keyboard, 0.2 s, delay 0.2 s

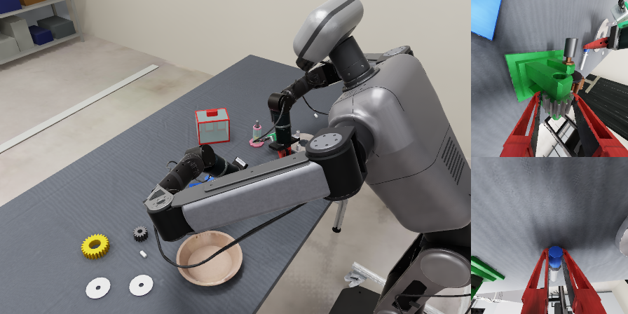R 192 889 1085, 15 97 -21, 82 -1 57, 19. L 35 814 882, 57 74 36, 57 -67 47, 42. Camera 906, 0 63 78, 100 0 0

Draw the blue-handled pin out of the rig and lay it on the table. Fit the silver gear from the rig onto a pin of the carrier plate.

R> z15 L> x42
